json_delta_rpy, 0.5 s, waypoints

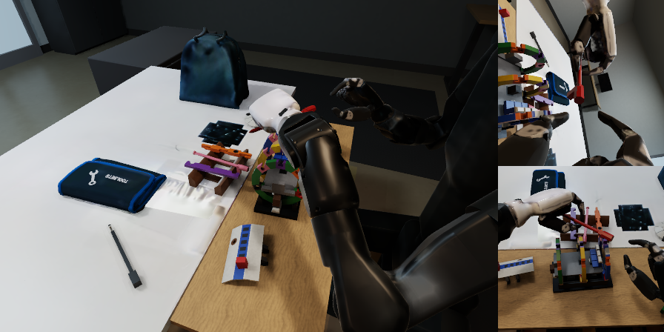R 352 -65 241, 76 64 -8, 25 -17 95, 31, tips 9 90 177, 9 142 189, -6 89 119, -24 94 123, -44 99 121. L 447 33 229, 3 -65 -76, 71 -52 47, 6, tips -13 108 174, -12 140 176, 3 103 116, 23 104 115, 41 111 118. Camera 312 608 570, 28 -72 -63, -93 -36 0

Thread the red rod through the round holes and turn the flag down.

{"right": {"position": {"x": 50.2, "y": 40.7, "z": -6.7}, "rotation": {"roll": 0.0, "pitch": -0.5, "yaw": 1.1}, "grip": 0.44, "thumb": {"thumb_x": 0.0, "thumb_y": 0.6, "thumb_z": -0.2}, "index": {"index_x": 0.0, "index_y": -0.3, "index_z": -0.1}, "ring": {"ring_x": 0.0, "ring_y": 0.0, "ring_z": -0.1}}, "left": {"position": {"x": -1.4, "y": -0.6, "z": 1.8}, "rotation": {"roll": -0.1, "pitch": -0.3, "yaw": -0.1}, "grip": 0.00, "thumb": {"thumb_x": 0.0, "thumb_y": -0.6, "thumb_z": 0.2}, "index": {"index_x": 0.0, "index_y": 0.7, "index_z": 0.3}}}
